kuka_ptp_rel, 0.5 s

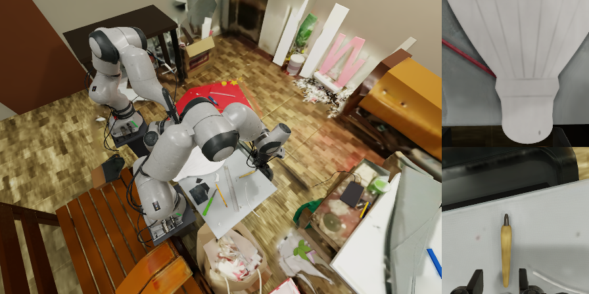R joints -5 35 0 -113 1 132 1, 530 -381 106, -27 3 -96, -12 -99 0, 36. L joints -33 29 -39 -139 55 153 -125, 98 -113 102, 8 1 -100, 8 -100 0, 89. Camera 103 -657 1131, 27 42 -86, 85 -53 0

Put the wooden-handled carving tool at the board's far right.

END
